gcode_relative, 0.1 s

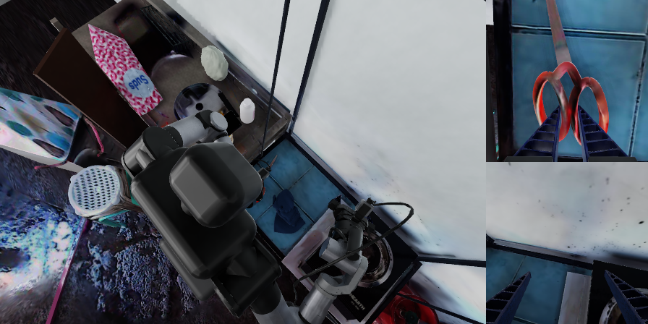R 437 -319 240, 79 21 -57, 25 -97 -1, 103. L 225 -7 28, 30 2 -95, 8 -100 0, 26. Camera 37 -144 1196, 20 22 -95, 75 -66 0

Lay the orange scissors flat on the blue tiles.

T2 G91 G1 X0.2 Y0.1 Z-0.9 A0.0 B0.0 C0.0 S0.0
